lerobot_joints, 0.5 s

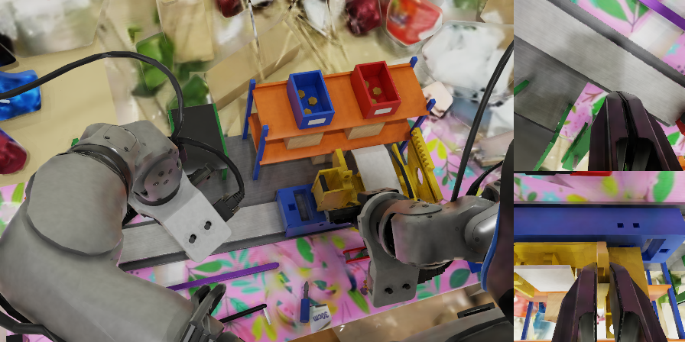R joints -65 -41 96 -27 -68 20 78, 232 -58 77, 51 -4 -86, 5 100 -1, 7. L joints -94 57 -118 20 5 -31 -36, 280 156 62, -1 -11 -99, -45 89 -9, 0. Camera 20 194 715, 40 -21 -89, -28 -95 10
{"right_j1.pos": -65.4, "right_j2.pos": -40.6, "right_j3.pos": 95.7, "right_j4.pos": -27.5, "right_j5.pos": -67.8, "right_j6.pos": 20.4, "right_j7.pos": 77.5, "right_grip.pos": 9, "left_j1.pos": -93.8, "left_j2.pos": 56.9, "left_j3.pos": -117.9, "left_j4.pos": 20.2, "left_j5.pos": 4.6, "left_j6.pos": -31.0, "left_j7.pos": -36.2, "left_grip.pos": 0}

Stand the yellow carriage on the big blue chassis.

{"right_j1.pos": -64.7, "right_j2.pos": -40.1, "right_j3.pos": 96.0, "right_j4.pos": -26.9, "right_j5.pos": -68.5, "right_j6.pos": 20.7, "right_j7.pos": 76.9, "right_grip.pos": 0, "left_j1.pos": -93.8, "left_j2.pos": 56.9, "left_j3.pos": -117.9, "left_j4.pos": 20.2, "left_j5.pos": 4.6, "left_j6.pos": -31.1, "left_j7.pos": -36.2, "left_grip.pos": 0}
